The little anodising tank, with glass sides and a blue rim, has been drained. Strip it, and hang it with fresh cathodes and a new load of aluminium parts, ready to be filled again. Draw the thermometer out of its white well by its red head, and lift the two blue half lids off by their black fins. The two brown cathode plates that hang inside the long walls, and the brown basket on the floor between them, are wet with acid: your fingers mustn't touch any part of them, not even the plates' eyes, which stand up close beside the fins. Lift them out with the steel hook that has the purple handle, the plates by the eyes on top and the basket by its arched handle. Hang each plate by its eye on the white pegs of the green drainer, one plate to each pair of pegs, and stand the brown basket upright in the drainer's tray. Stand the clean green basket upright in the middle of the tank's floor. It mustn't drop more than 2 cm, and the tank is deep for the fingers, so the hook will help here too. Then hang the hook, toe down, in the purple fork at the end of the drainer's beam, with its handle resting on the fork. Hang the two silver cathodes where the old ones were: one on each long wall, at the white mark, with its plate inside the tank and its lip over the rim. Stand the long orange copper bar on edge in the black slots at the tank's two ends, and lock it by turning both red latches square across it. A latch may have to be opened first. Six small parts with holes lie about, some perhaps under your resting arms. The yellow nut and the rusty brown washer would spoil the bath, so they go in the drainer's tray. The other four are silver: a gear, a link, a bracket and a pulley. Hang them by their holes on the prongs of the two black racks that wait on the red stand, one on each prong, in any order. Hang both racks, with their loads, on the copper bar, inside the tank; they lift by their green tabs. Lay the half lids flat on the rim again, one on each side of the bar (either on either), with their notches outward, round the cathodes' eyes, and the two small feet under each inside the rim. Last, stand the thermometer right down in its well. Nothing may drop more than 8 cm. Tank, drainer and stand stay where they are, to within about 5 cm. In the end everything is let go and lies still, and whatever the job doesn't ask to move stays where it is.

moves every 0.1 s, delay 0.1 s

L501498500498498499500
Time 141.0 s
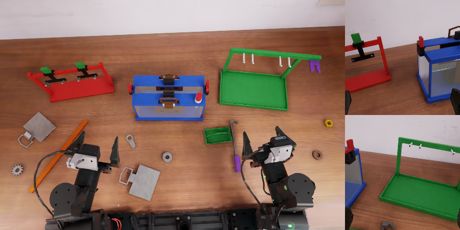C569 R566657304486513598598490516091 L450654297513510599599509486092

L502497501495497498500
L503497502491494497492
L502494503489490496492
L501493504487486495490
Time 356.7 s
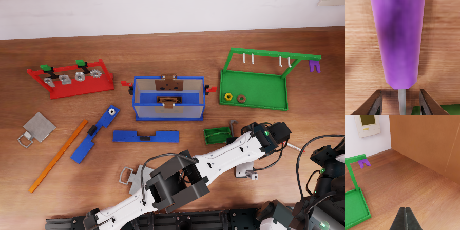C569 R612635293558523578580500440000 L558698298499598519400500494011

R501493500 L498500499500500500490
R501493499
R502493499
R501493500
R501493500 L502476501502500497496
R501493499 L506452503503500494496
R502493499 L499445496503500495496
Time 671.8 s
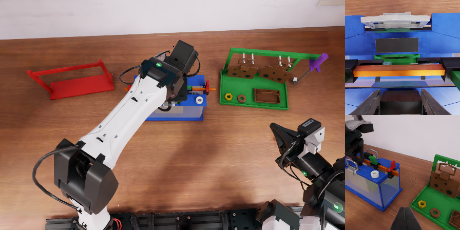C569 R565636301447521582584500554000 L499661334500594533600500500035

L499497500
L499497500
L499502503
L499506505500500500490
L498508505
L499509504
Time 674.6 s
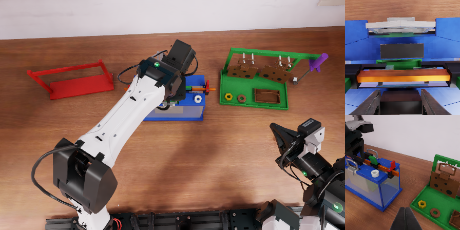C569 R565636301447521582584500554000 L498661336500594535600499501036

L501509505
L502508502
L502505499499501501490
L502504499
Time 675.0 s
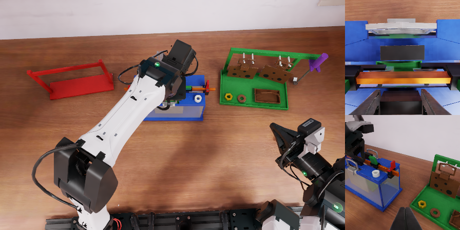C569 R565636301447521582584500554000 L498662336500594535600500501036

L502504499
L502504500
L502504499
L502504499
L502504499
L502504499
L502504499
L502504499
L502504500
L502504500
L501504500
L501504500
L501504500
L501504500499501500514
L501504500499501500512
L502504499499501500510
L502504499
L502504499
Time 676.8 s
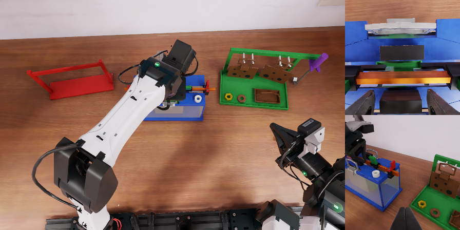C569 R565636301447521582584500554000 L498662336500594535600500500047

L501504500
R501500501499499496514 L503494498
R503500503497499493506 L505484497500499500500
R506502505494498487500 L504473498
R509505507492497481500 L504465502503498499500
R509507508493496478507 L501461497506499498500
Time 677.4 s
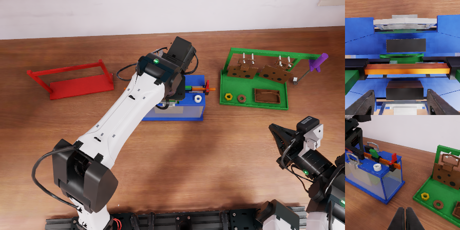C569 R565638301447533578583504555003 L497656334499595533600501501047

R510508508495496478507 L499459493508501498500
R510508507495496479500 L495453488509502497500
R508505505497497483500 L495452489510502496500
R508506506495497483505 L485465486513503496500
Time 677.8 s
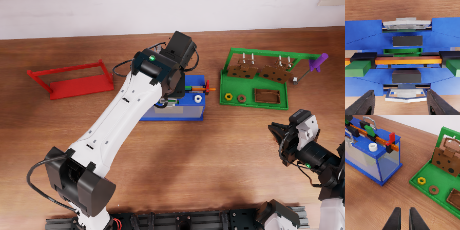C569 R567642302450548572581496559008 L496647332500593537600500500047

R508508505492497483505 L475483482514504497500
R509507506492497483500 L471495478512504499500
R511510506491497482500 L467496475513506499500
R511512506489497480500 L464495475516507498500
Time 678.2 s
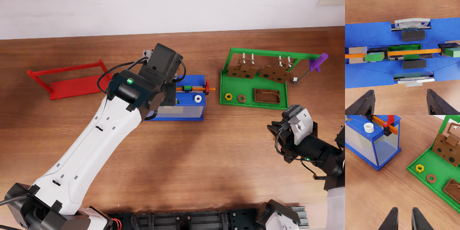C569 R569646303454562564577493563013 L490645326506586551600496494047

R510508505492497483500 L470494477513507498500
R512509506491498482508 L471492477514508498500
R512511505489497482508 L472495477515509497500
R510509505491497484500 L475498478512508498500
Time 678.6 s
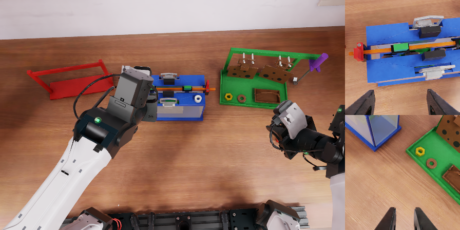C569 R570650305462576553573489567020 L479644319511575565599495488047

R512510505490498483505 L476495477513509497500
R512510505489497482505 L475496476515511497500
R511508506491498484500 L478499477513510498500
R513509506490498483505 L480496477514511497500
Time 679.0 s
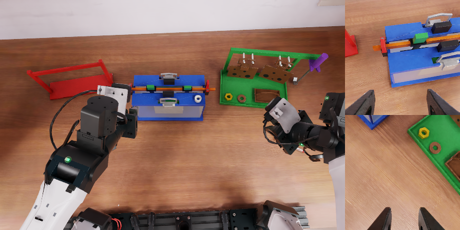C569 R572655306472587542569488572024 L468642312516563576598496483047

R513509505489498482505 L479497477516513497500
R512508505490498484500 L483498478513512497500
R512509505490498483500 L487495477515514497500
R512509506489498482500 L486494476517516496500
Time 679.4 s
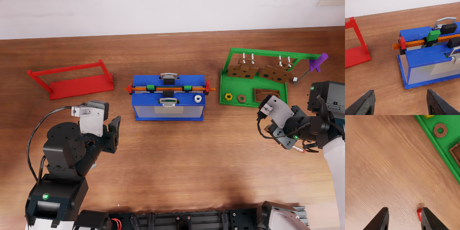C569 R574659306484594530564487575029 L458641306521550584598497478047

R511507506491499485500 L489496477515515496500
R514509506489499483508 L493493476517518496500
R514510506487498481508 L494491474519520496500
R514513508485497478507 L496493476517519496500
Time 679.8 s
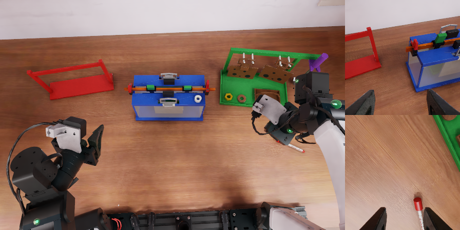C569 R575663308497599516559489580036 L445641299523535591597498476047

R516513508485497477500 L506492479515520496500
R517512508485497476500 L514488486512519497500
R518512508486497476500 L515486492509515498500
R517512509486497476500 L514490496505511498500
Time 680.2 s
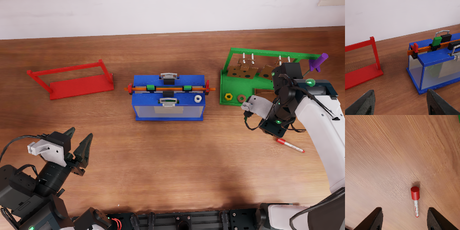C569 R578669309517598497552493585039 L444639295534524591594500465047

R517512508486497476500 L510492497503507499500
R518513509486496476500 L507493497502505499500
R518514509486495475500 L506493498502504499500
R522518504487496478500 L505493498502503499500
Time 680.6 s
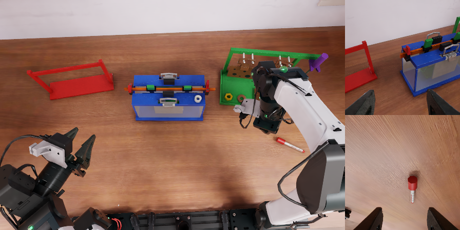C569 R582675310538590480547500588039 L446639295537523590592500462047

R523520499489496481500 L504493498502503499500
R523518496491497485500 L504493499502503499500
R519515495493497488500 L504492499502503499500
R517515493494498491500 L504493499502503499500
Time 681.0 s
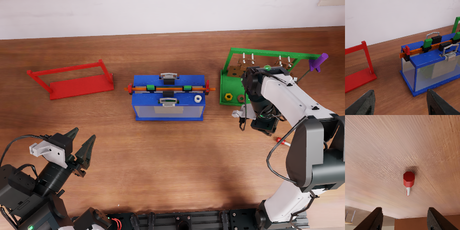C569 R586681309550582473545502590039 L446639295537523590592500462047

R516514493496498493500 L504493499502503499500
R515513493496498495500 L504493498502503499500
R515511493496498495500 L504493498502503499500
R512508494495498496500 L504493499502503499500
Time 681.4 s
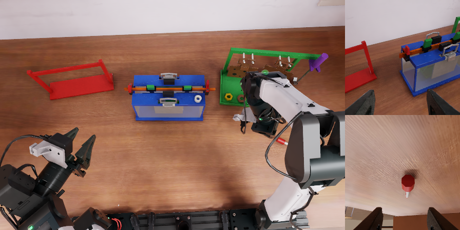C569 R589685309553580473544501590039 L446639295537523590592500462047

R508504497497498497500 L504493499502503499500
R505501500498498497500 L504493499502503499500
R504499502500498497500 L504493499502503499500
R503497504501499497500 L504493499502503499500
R503497504501499497500 L504493499502503499500
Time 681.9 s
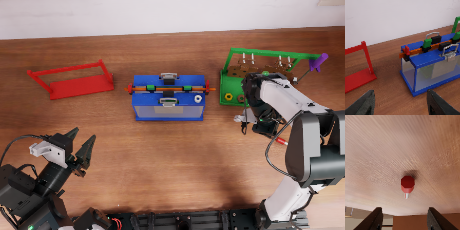C569 R589685308553580473544501590039 L446638295538523590592500461047

R503498504501499497500 L503493499
R503498504501498497500 L502494499
R504498504501498497500 L501494499
R504497504501499497500 L500495500
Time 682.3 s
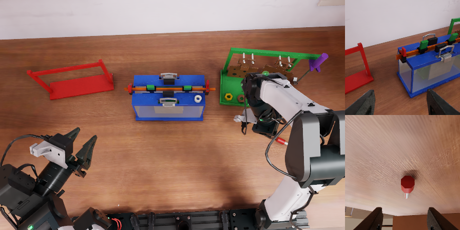C569 R589685309553580473544501590039 L447638294540522589591499459047

R504497503501499497500 L499495500
R504497504501499497500 L499495500
R503498504501498497500 L499495500
R503497504501498497500 L499495500
R504497503501499497500 L499495500
R504497503501499497500 L499495500
R504497504501499497500 L499496500
R504497504501499497500 L500498500
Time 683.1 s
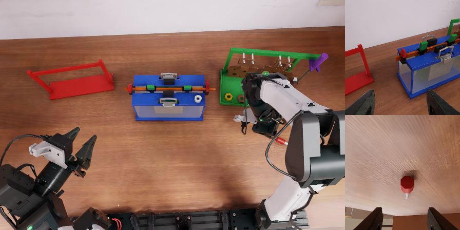C569 R589685309553580473544501590039 L447637294540521589591500459047

R503497504501498497500
R503497504501498497500
R510506496499499497500
R517515489497499498500
R523522484495498497500
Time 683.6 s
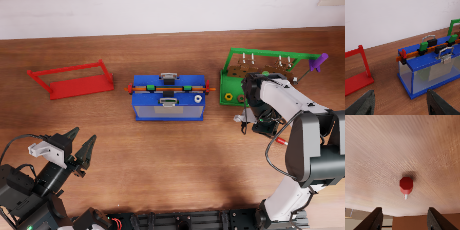C569 R590688309553581474544500590039 L447637294540521589591500459047

R526521483495497496500
R524518486495496495500
R519513488495496496500
R517511490495497496500
